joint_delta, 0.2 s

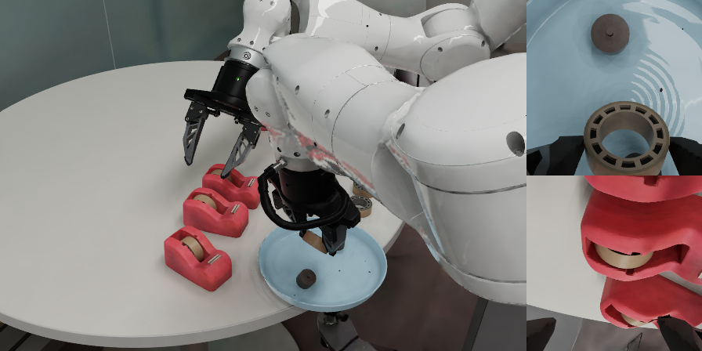R joints -58 -86 67 -74 145 -12 -76, 498 73 98, 16 69 -71, -97 -3 -25, 48. L joints 31 -30 -6 -114 4 25 -69, 302 153 60, -7 -17 -98, -89 46 -2, 39. Camera 192 712 562, 26 -78 -57, -95 -32 0

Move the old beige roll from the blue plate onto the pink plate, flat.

R544528474511493532435498 L509492489482487551529461
